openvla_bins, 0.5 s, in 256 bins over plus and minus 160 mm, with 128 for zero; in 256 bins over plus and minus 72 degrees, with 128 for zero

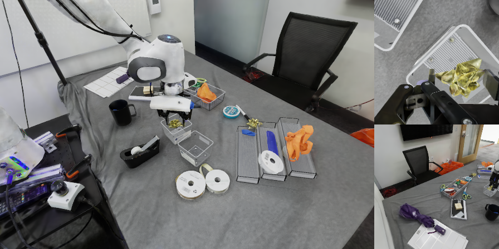R -47 -5 819, 2 73 68, -98 -11 14, 66. Camera 624, -5 -74 -68

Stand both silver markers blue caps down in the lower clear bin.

128 99 107 129 130 130 191
